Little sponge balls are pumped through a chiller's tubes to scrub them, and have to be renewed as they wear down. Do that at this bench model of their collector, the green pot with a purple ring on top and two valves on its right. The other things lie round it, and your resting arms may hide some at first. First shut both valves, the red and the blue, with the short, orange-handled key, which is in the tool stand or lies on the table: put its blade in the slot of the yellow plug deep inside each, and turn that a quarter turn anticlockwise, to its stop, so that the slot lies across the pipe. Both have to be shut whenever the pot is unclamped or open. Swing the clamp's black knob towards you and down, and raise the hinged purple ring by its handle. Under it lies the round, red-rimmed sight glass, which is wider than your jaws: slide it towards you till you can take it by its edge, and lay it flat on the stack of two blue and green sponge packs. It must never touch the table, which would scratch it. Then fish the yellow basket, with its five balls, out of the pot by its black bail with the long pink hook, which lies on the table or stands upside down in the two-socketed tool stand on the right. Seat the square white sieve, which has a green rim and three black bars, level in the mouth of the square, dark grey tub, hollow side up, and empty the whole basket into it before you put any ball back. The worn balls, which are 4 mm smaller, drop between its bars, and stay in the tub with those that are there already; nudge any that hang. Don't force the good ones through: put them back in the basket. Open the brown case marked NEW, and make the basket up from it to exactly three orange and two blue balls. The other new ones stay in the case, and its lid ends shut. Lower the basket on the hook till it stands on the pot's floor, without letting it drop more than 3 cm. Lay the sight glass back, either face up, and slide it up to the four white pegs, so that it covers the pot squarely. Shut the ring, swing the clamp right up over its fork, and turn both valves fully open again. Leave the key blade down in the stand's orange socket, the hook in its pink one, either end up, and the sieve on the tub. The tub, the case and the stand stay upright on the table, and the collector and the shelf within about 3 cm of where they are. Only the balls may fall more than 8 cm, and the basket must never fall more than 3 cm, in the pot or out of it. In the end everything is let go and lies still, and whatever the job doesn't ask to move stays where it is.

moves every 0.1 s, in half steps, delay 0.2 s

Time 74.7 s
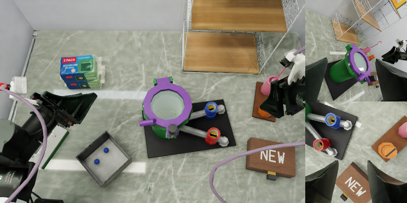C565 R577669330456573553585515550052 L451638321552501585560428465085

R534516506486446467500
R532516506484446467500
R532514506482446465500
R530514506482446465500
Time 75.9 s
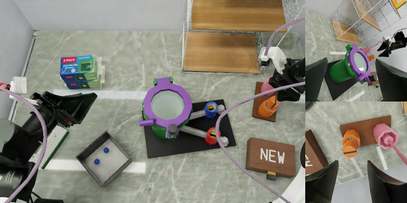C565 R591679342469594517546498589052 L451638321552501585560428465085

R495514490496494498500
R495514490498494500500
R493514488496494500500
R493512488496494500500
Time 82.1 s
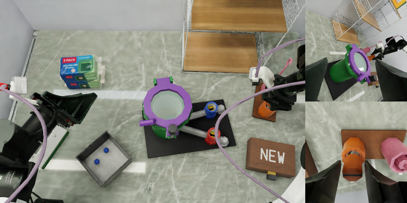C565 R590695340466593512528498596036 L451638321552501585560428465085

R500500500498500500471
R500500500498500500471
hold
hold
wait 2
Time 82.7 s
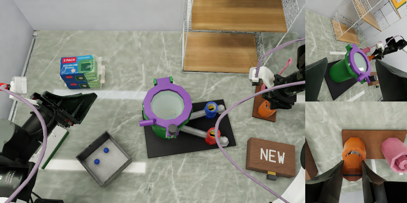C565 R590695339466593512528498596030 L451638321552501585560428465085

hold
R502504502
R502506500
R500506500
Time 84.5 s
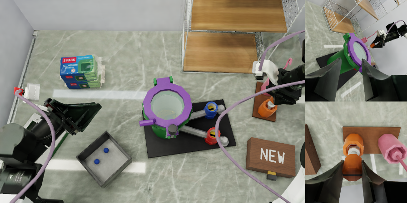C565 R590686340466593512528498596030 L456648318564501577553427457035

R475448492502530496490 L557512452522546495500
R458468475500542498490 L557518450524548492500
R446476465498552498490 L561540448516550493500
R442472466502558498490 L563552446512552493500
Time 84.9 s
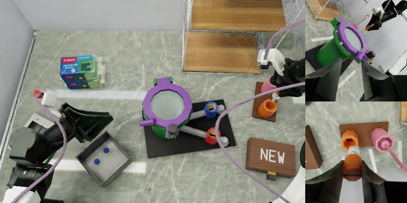C565 R590677342468593516536496593030 L463655313578496563541427445035

R463468484508548495490 L545524457514538493500
R467476486508552495490 L528494468518524493500
R467484484506556496490 L513468477524514492500
R456488477504562496490 L507468484520508495500
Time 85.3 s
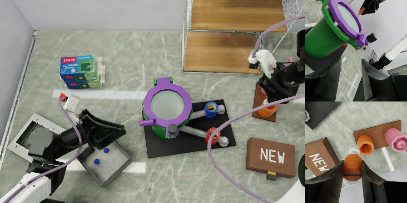C565 R581675336471594520554499584030 L471666308589497546527424441035

R448482475506564496490 L507480486512506497500
R448476477508566495490 L505490488506506500500
R452478477508568495490 L505492490504504500500
R454482477508570495490 L504496494
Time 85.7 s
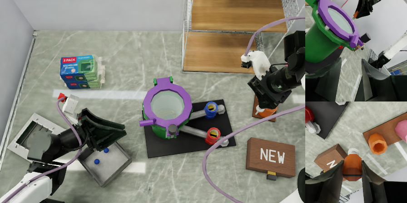C565 R573675331479595524574499567030 L471663307590491542524428435035

R454486477508570497490 L502498496
R454486477508572497490
R454484477508572497490
R456484477510572495490 L500504502
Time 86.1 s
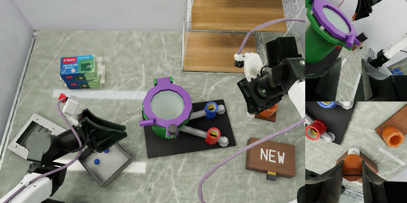C565 R566674327487596526588499548030 L472662306591490541523429433035

R456486477510572495490 L500506502
R456486475510572495490 L500506502
R458486475510572495490 L500506502
R458488473508572495490 L500506500
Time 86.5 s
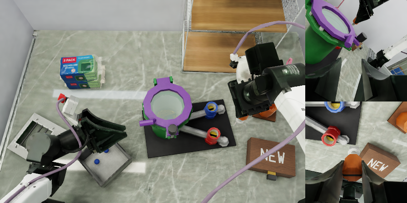C565 R557673322496596528597498523030 L472662305591490541522430433035

R460486471508572495490 L500506500
R457486483512568501490 L500506500
R458484497516562505490 L500506500
R458484509520554507490 L500506502
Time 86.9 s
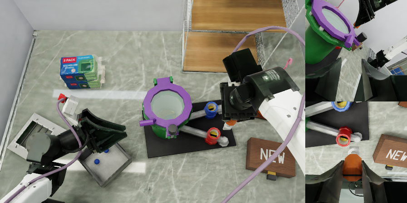C565 R548673317506596527600496492030 L472662305591490541522430433035

R475484514518540503490 L500504502
R491494513514528499490
R503502512512520497490
R507510508510514495490
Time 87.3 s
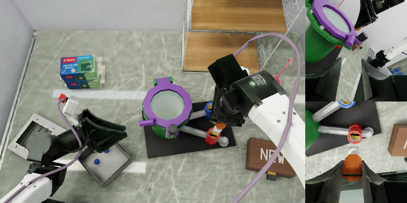C565 R542673316508596528597499476030 L472662306591491541523429434035

R506516506508512495490
R506520504508510493490
R508518503508510493490
R506518506508508493490
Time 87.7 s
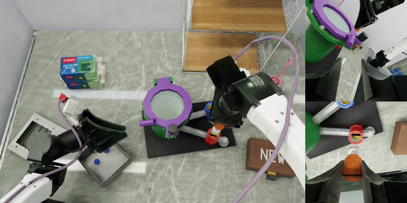C565 R542674315509596528596500471030 L472662306591491541523429434034

R506516506510508495490
R505510508510506495490
R505504508510506495490
R505498510512506495490
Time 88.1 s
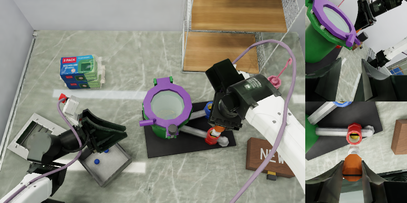C565 R543677314510596526595498470030 L472662306591491541523429434034

R505498510512504495490
R505498510512504495490
R505496508510504495490
R504494506508504497490
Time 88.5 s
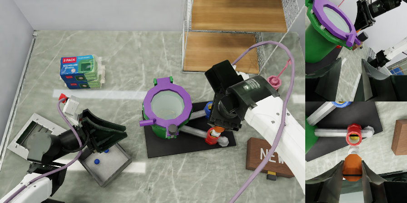C565 R543678315511596526595498469030 L472662306591491541523429434034

R504492504506502500490
R502494502
hold
hold
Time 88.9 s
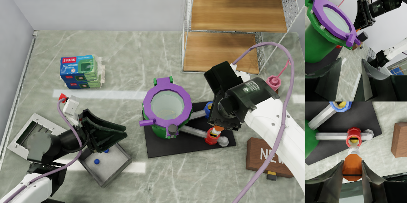C565 R543677316512595530595498468030 L472662306591491541523429434034

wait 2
R496508504504500500490
R495516508508500499490
R495520508508500499490
R495516508508500499490
R495510510508502501490
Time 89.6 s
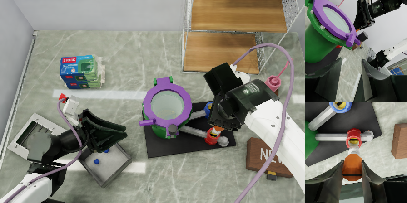C565 R543679316513594531595498468030 L472662306591491541523429434034

R497508510508502501490
R497512508506502502490
R496514506
R496514504
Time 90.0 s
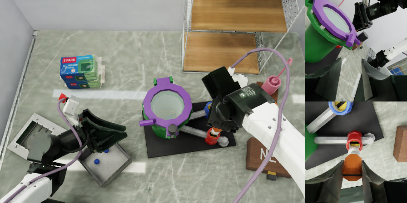C565 R543682316513594533595498467030 L472662306591491541523429434034

R496516504
R496510504
R498510502
R500510500502500500490
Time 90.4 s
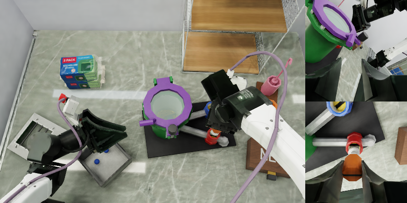C565 R543685316513593533594498467030 L472662306591491541523429434034

R500510498
R500504500
hold
hold
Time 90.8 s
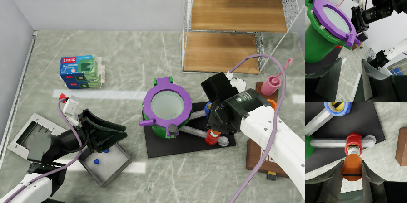C565 R543687316514593533594498467030 L472662306591491541523429434034

hold
R498502502
R496504504
R498508502
R500512500
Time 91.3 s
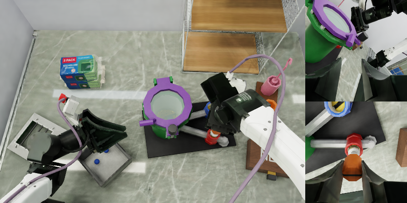C565 R543687316513593533594498467030 L472662306591491541523429434034

R502512498
R500506500
hold
hold
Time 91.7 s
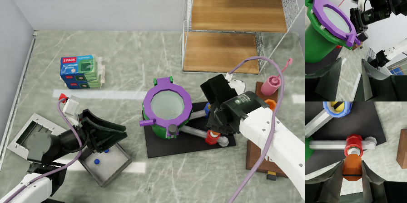C565 R543689316514593534594498467030 L472662306591491541523429434034

hold
R494504504500496504490
R488510507500492506490
R486510507500476506490
R486508503500462506490
R486504503498448506490
R484504501498440506490
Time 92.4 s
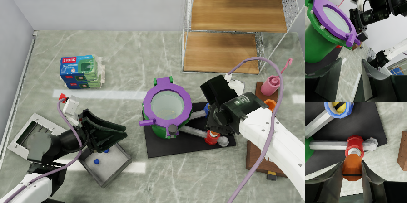C565 R543690317512593535595499470030 L472662306591491541523429434034

R484506501496436506490
R486506501498434506490
R486506499496432506490
R486506497496432506490
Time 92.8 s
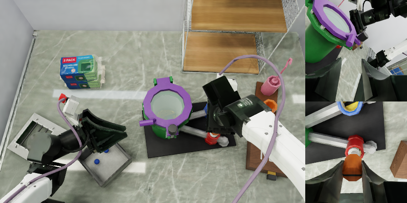C565 R542690317503593537600498496030 L472662306591491541523429434034

R486506497496432504490
R486506495496432506490
R488506493496432506490
R487508491496432506490
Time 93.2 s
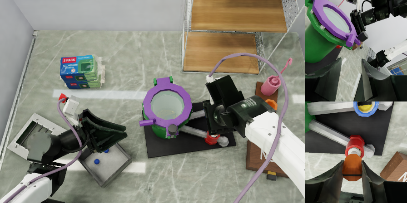C565 R541690317494593536598498520030 L472662306591491541523429434034

R487508491494430506490
R489508489494430506490
R489508489494430506490
R489508487494432506490
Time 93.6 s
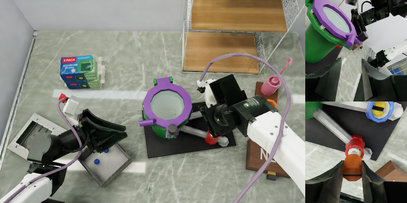C565 R540690317485593533589498546030 L472662306591491541523429434034

R491508487492432505490
R491508487492432505490
R491508487490432505490
R493508486488432503490
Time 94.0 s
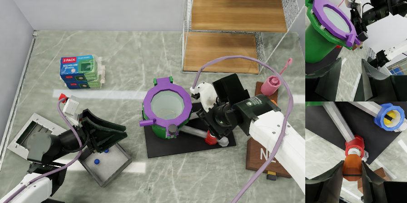C565 R540690316476593528573498569030 L472662306591491541523429434034

R493510484488432503490
R495508484488432503490
R495508490492434503490
R498508498494436502490
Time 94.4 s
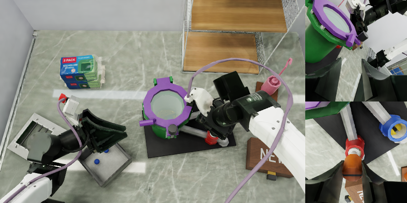C565 R539690316470593519547498588030 L472662306591491541523429434034

R498508498494452502490
R498508500494468504490
R498508500494480504490
R498508502494486504490
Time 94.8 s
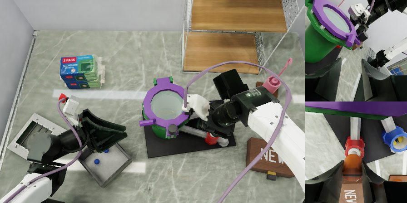C565 R538690315467594512528498596030 L472662306591491541523429434034

R498508502494488504490
R498508502494488502490
R498508502494488502490
R498508500496488502490
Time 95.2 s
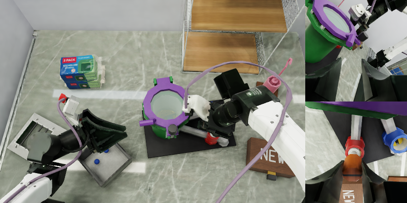C565 R539690315465593510526500597030 L472662306591491541523429434034

R498508500498490502490
R498508500500492502490
R496508500
R496508500
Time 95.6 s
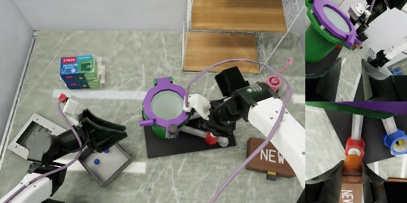C565 R539690315465593507523501597030 L472662306591491541523429434034

R498508500
R498506498502506500490
R500502498502518498490
R501496492500522498490
R503490486498524498490
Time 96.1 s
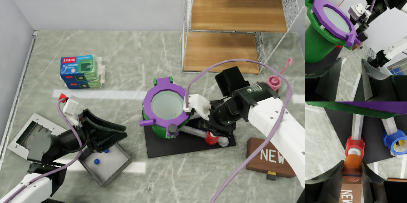C565 R539690315465593507523501597030 L472662306591491541523429434034

R505478486498524498490
R507464484496522496490
R506428494502520498490
R504394506508520497490
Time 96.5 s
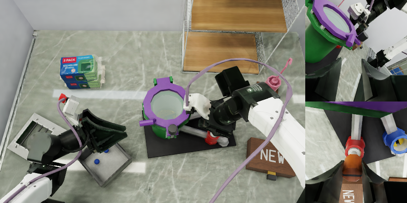C565 R539690315465593508526502596030 L472662306591491541523429434034

R505400520508534497490
R506422530508548497490
R508452536504560498490
R510474531498568498490
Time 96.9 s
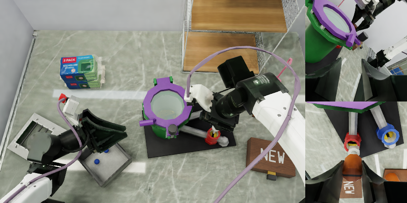C565 R539679318466593512530498595030 L472662306591491541523429434034

R508486536494572500490
R509488540496576500490
R509482546500576502490
R511478547502578502490
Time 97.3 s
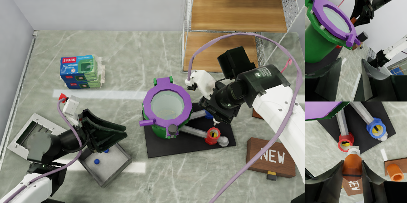C565 R540676323472594519550497587030 L472662306591491541523429433034

R509478550504578504490
R509478551504578504490
R507480552506578504490
R508478556506578504490
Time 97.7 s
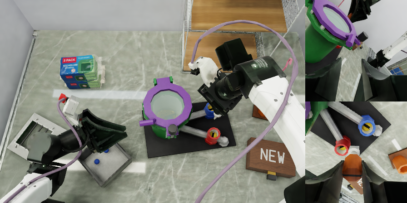C565 R541675329479595524571498570030 L472662306591491541523429433034

R502478560511574507490
R498478560513570509490
R497480552513560509490
R496490538511546509490
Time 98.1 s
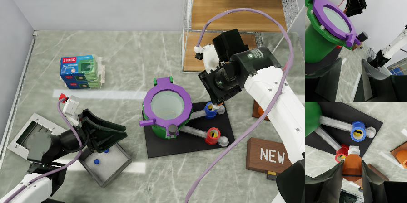C565 R541675336486595529587497549030 L472662306591491541523429433034

R500498526511536507490
R501502516508528505490
R503508510506526504490
R504512506504524504490
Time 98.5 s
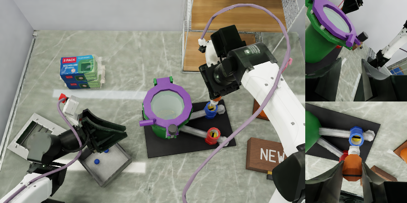C565 R541675340489594532593498537030 L472662306591491541523429433034

R504512504504522504490
R504512506504522504490
R504508506506520504490
R503502508508520503490
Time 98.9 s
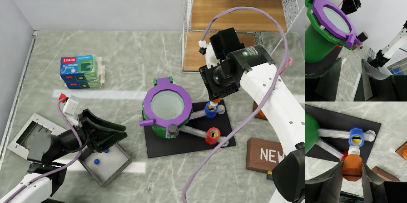C565 R541678339490595530594499535030 L472662306591491541523429433034

R503496508508520503490
R503490510508520503490
R503488510508520503490
R503488510508520503490
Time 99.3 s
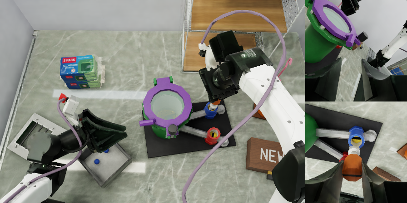C565 R541680339490595530594499535030 L472662306591491541523429433034

R503488510508518503490
R503488508508518503490
R502488506506514504490
R502488502504510502490
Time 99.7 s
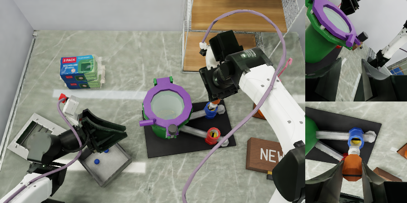C565 R541680340491595531595498531030 L472662306591491541523429433034

R500486500504506502490
R500486500
R498488498
R498494498
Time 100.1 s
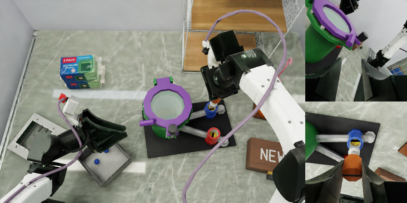C565 R542680340492594533597499526030 L472662306591491541523429433034

hold
hold
R498504500
hold
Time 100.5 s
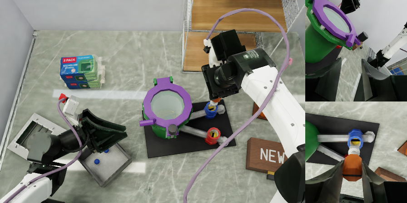C565 R542678340492594534597499525030 L472662306591491541523429433034

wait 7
R500508504502498500490
R500512506
R501516508
R500520506502500500490
R502524504
R502526502
R502524502
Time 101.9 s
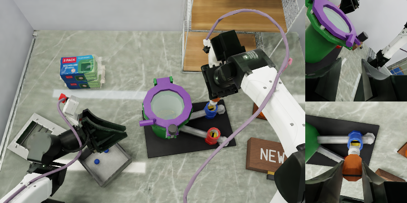C565 R542679341492593535597499526030 L472662306591491541523429433034

R502522504
R500524504
R502524504
R502518504
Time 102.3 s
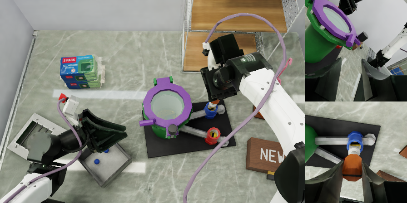C565 R542683340492593535597499526030 L472662306591491541523429433034

R502518502
R502518500
R504520498500500500490
R504512498
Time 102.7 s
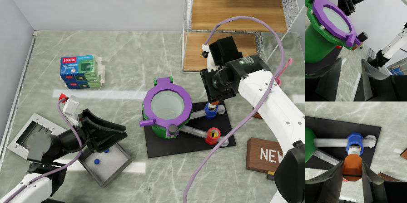C565 R542685341492593535597499526030 L472662306591491541523429433034

R502504500
hold
hold
R502504500
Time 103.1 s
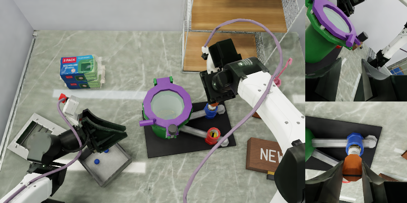C565 R542687340492594534597499526030 L472662306591491541523429433034

hold
hold
hold
R502496500
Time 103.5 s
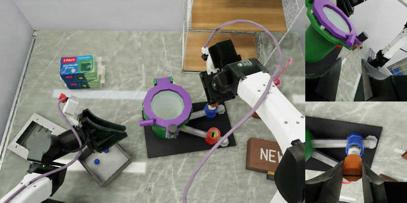C565 R542688340492594534597499526030 L472662306591491541523429433034

R502496500
R502496500
R502494500
R502496500
R502496500
R502496500
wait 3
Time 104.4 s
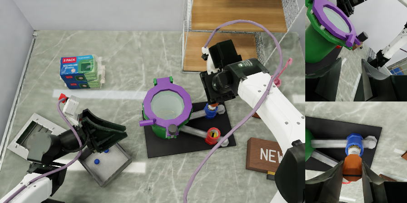C565 R542687340492593535597499526030 L472662306591491541523429433034

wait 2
R498502502
R498506502
R498510502
R500514500
R500514498
R498510500
R498506500
hold
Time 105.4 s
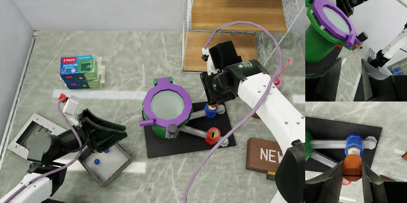C565 R542689340492593535597499526030 L472662306591491541523429433034

hold
R494508500498496502490
R488514499496492506490
R488514497496476506490
R490514497496464504490
R492512497496452502490
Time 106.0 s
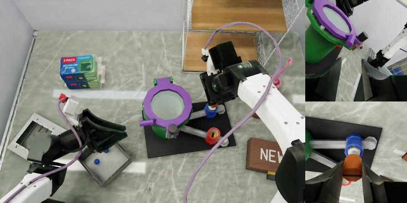C565 R542689340491593535596499527030 L472662306591491541523429433034

R491510493496446502490
R491512491496442502490
R491512491496438502490
R493512488494438500490
